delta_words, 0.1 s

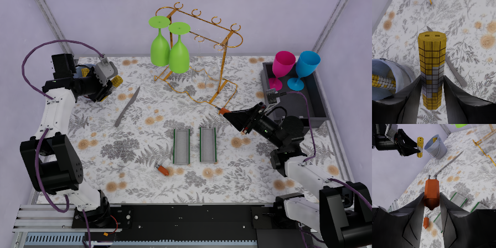R 135 720 457, -75 -9 65, 44 66 61, 20. L -293 759 594, 52 59 62, 56 31 -77, 30. Camera 945, -1 86 50, 100 1 0

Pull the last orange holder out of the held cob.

R right 1 up 2 away 4 cw 1 close 20 L left 17 up 36 away 30 tipaway 10 ccw 12 tipright 7 close 15
